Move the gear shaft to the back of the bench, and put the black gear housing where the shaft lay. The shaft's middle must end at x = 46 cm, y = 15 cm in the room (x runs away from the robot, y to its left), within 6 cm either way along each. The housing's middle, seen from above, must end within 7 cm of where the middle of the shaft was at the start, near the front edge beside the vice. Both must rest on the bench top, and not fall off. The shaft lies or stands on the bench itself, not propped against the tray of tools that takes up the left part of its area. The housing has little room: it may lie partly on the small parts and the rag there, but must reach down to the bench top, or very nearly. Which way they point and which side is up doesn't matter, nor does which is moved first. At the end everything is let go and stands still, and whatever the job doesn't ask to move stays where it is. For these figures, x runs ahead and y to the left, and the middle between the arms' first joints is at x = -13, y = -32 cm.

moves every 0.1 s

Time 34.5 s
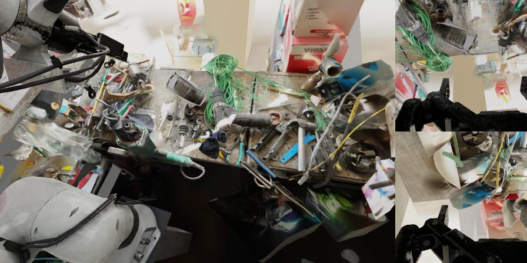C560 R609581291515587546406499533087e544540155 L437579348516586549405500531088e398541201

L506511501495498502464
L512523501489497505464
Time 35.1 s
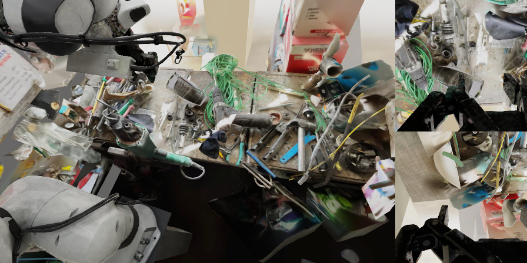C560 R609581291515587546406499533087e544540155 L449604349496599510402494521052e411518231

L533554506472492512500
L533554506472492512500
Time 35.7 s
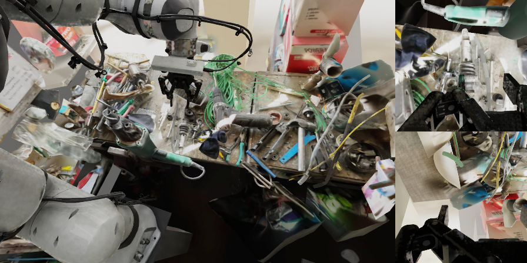C560 R609581291515587546406499533087e544540155 L464641349478588458403481512052e434518285

L499548486495498502500
L495547484
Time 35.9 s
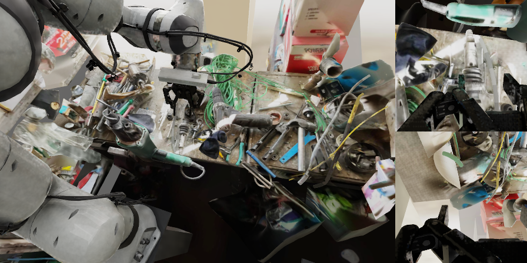C560 R609581291515587546406499533087e544540155 L464651346477586455403480512052e436520290

L494536487
L496525491
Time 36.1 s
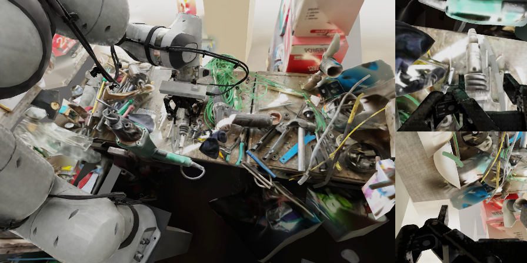C560 R609581291515587546406499533087e544540155 L463658343477586455403481512052e437521292

L499510497
L500503499
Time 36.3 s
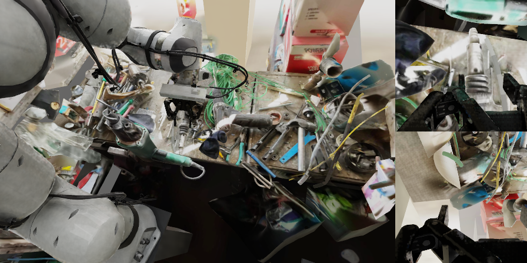C560 R609581291515587546406499533087e544540155 L462660342478587455403481512052e437521293

hold
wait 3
L499510491
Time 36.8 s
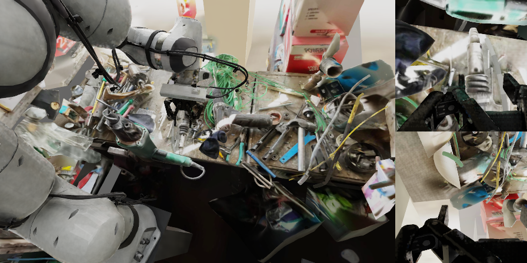C560 R609581291515587546406499533087e544540155 L462660342477586455403481512052e437521293

L497520483
L496528481
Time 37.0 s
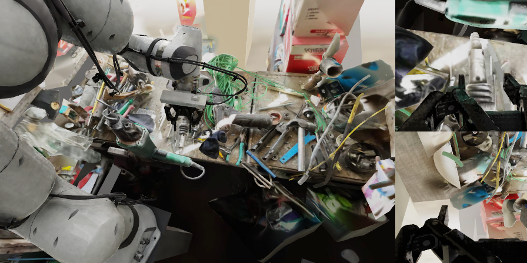C560 R609581291515587546406499533087e544540155 L461665338477586455403480512052e438522293

L495528485
L496522490
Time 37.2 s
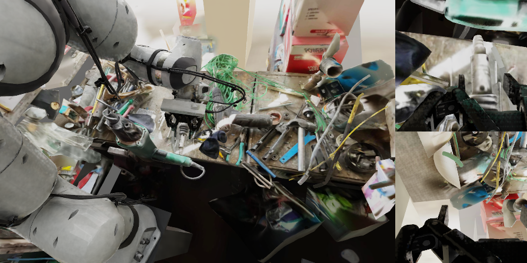C560 R609581291515587546406499533087e544540155 L460670335477586455403481512052e438523295

L496519492
L498511496501499500460
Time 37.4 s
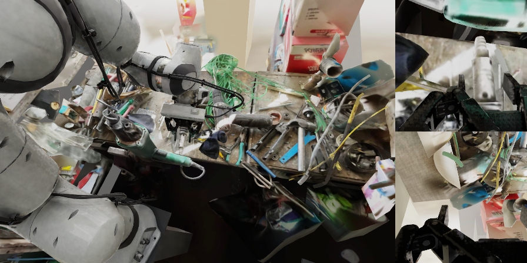C560 R609581291515587546406499533087e544540155 L460673334478586455403481511050e439523296

L499505499501499500460
L500501500500500500460
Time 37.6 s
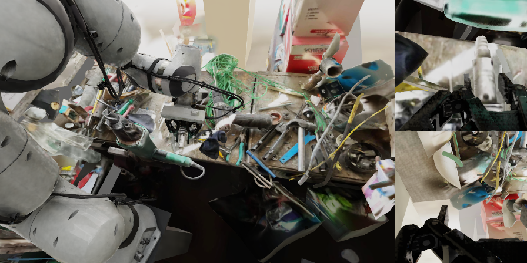C560 R609581291515587546406499533087e544540155 L460674333478587455403481511036e439523296

L500500500500500500461
L500500500500500500467
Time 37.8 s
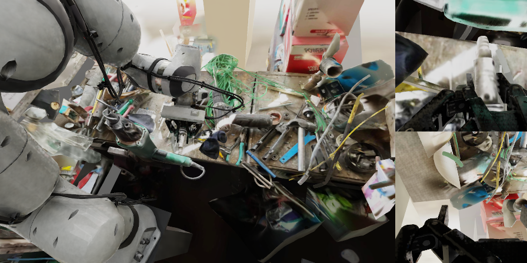C560 R609581291515587546406499533087e544540155 L460674333478587455403481511033e439523296

L500500500500500500467
L500500500500500500467
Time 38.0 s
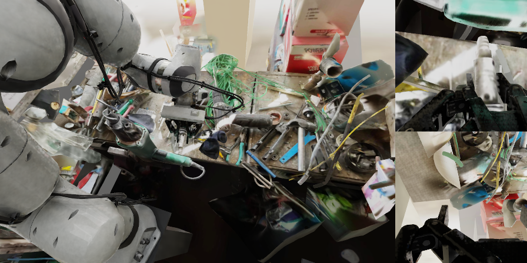C560 R609581291515587546406499533087e544540155 L460674333478587455403481511033e439523296

hold
L500495501508500499490
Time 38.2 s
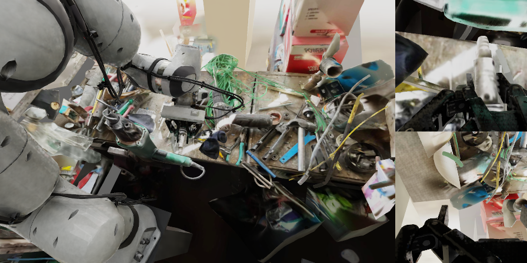C560 R609581291515587546406499533087e544540155 L460674334478587457402481510033e439523295

L500490502517500498490
L499480502519501497490
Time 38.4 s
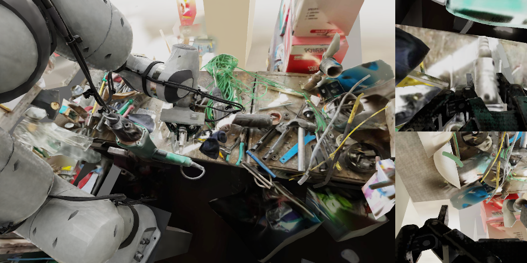C560 R609581291515587546406499533087e544540155 L460671335480593469402481508033e436519288

L498475502514500498490
L498463513506500500490
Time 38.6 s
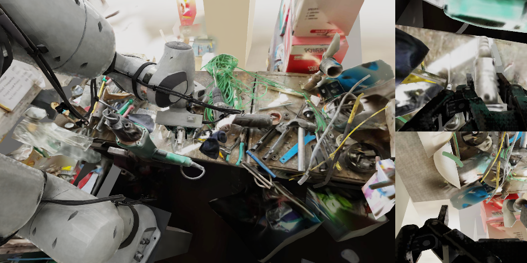C560 R609581291515587546406499533087e544540155 L460665336481595477402482506033e433516280

L499454518
L494448531497499501490
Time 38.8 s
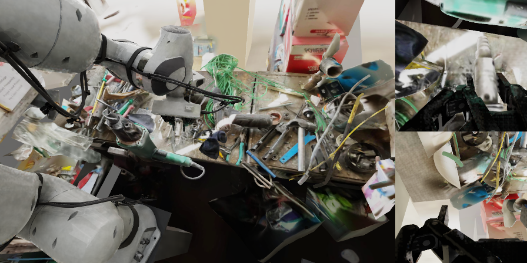C560 R609581291515587546406499533087e544540155 L459655340480595477402481507033e430514275

L489450542495498500490
L485463553493499500490
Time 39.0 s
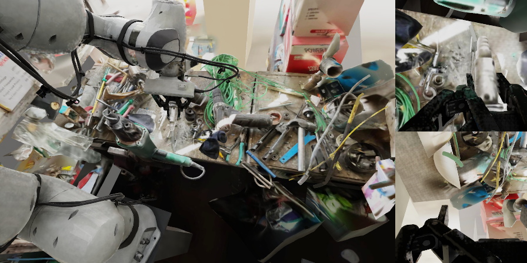C560 R609581291515587546406499533087e544540155 L456645350481594474402482506033e430515277

L487471559493499501490
L487486563493499501490
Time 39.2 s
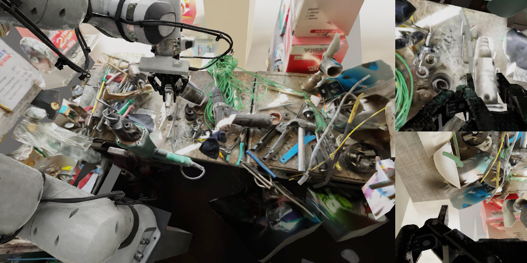C560 R609581291515587546406499533087e544540155 L453640362480593469402481506033e431517285

L484493566493499501490
L483499567494498501490
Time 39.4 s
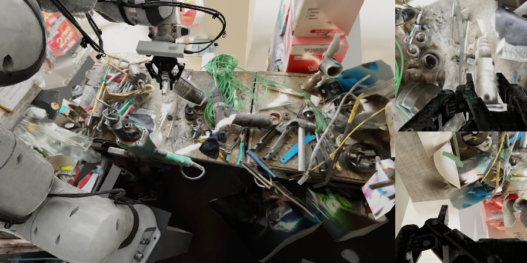C560 R609581291515587546406499533087e544540155 L449640376480591465402481505033e434523297

L486500566494499500490
L487501566493499500490
